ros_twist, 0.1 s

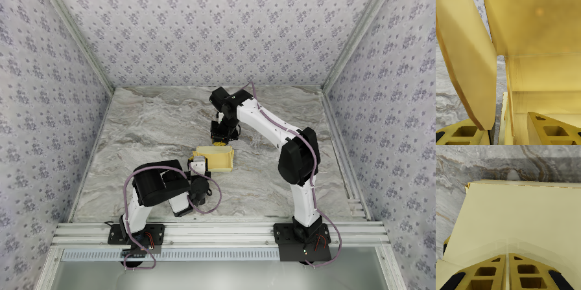R 318 3 132, -7 32 -94, -1 -95 -32, 0. L 285 85 63, 99 4 -9, 4 -100 -3, 24. Camera -113 -3 855, 50 1 -86, 0 -100 -1

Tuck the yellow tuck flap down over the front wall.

right_twist: {linear: {x: 0.000, y: 0.000, z: 0.000}, angular: {x: 0.00, y: 0.00, z: 0.00}}
right_gripper: {position: 0.000}
left_twist: {linear: {x: -0.095, y: 0.001, z: 0.005}, angular: {x: -0.02, y: -0.01, z: 0.02}}
left_gripper: {position: 0.024}
